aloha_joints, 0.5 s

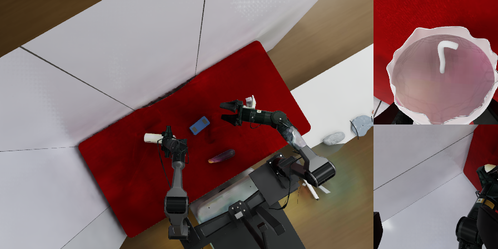R joints -1 80 -56 87 44 10, 386 -152 341, 64 71 -28, -49 9 -87, 83. L joints -31 124 -83 35 48 69, 429 153 72, 37 25 -89, -81 56 -18, 48. Camera 367 50 1423, 5 -3 -100, -52 -86 0
[-0.534, 2.162, -1.450, 0.612, 0.843, 1.199, 0.48, -0.020, 1.402, -0.973, 1.517, 0.771, 0.183, 0.84]

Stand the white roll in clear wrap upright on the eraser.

[-0.492, 2.120, -1.609, 0.087, 0.907, 1.435, 0.03, -0.020, 1.402, -0.973, 1.517, 0.771, 0.183, 0.85]
